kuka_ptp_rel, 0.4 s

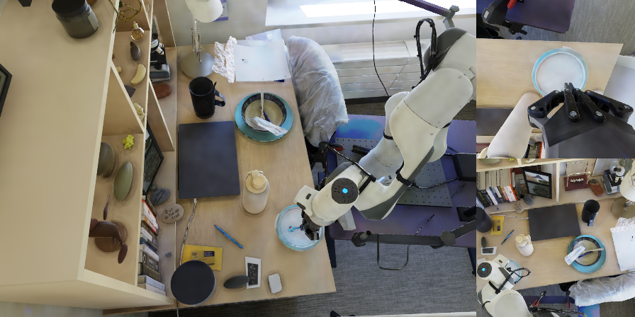R joints 19 -5 25 -152 -4 153 37, 330 299 129, 11 3 -99, -16 99 1, 7. Camera 550 603 1231, 2 -45 -89, -100 -6 1

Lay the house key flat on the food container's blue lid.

PTP_REL {A1 -0.47, A2 1.94, A3 0.21, A4 -1.88, A5 -1.97, A6 3.67, A7 1.53}
GRIP(0.0)
